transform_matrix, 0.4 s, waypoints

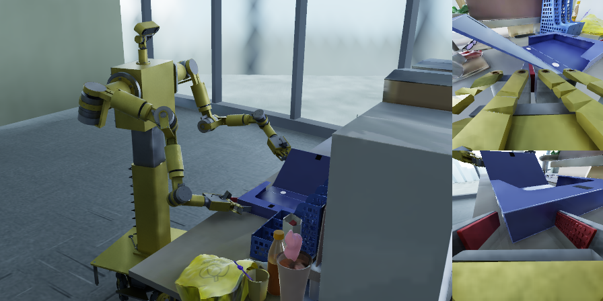R 601 -189 25, 61 74 -30, 77 -64 -2, 83. L 700 204 89, 65 -68 -33, -72 -69 0, 0. Base. Camera 1222 -1900 941, -36 87 -34, 92 38 0
right matrix: 0.204 0.768 0.606 0.601 0.219 -0.640 0.737 -0.189 0.954 -0.018 -0.299 0.025; gripper: 0.083
left matrix: 0.228 -0.723 0.652 0.700 -0.243 -0.691 -0.681 0.204 0.943 -0.003 -0.333 0.089; gripper: 0.000
base: 0.000 0.000 0.000

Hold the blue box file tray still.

right matrix: 0.203 0.769 0.606 0.603 0.219 -0.639 0.737 -0.189 0.954 -0.017 -0.298 0.026
left matrix: 0.243 -0.727 0.642 0.699 -0.260 -0.686 -0.679 0.200 0.934 -0.002 -0.356 0.091
